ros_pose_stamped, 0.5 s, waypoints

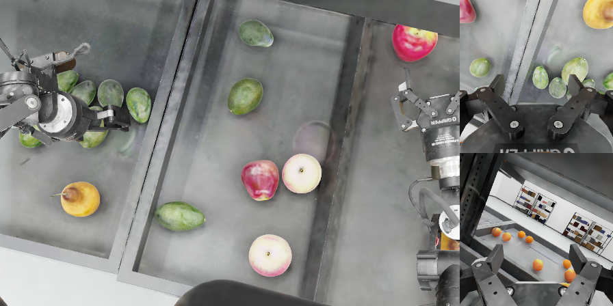R 611 -169 360, 92 39 10, 30 -84 45, 87. L 371 345 217, 22 -23 -95, -39 87 -30, 87. Camera 93 17 1297, 27 9 -96, 30 -95 0
right_pose: {position: {x: 0.6106, y: -0.1690, z: 0.3597}, orientation: {x: 0.607, y: 0.283, z: 0.742, w: 0.029}}
right_gripper: {position: 0.0874}
left_pose: {position: {x: 0.3713, y: 0.3449, z: 0.2165}, orientation: {x: -0.212, y: 0.964, z: -0.135, w: 0.083}}
left_gripper: {position: 0.0874}

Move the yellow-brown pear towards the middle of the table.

left_pose: {position: {x: 0.3109, y: 0.3723, z: 0.1607}, orientation: {x: 0.027, y: 0.999, z: 0.031, w: 0.026}}
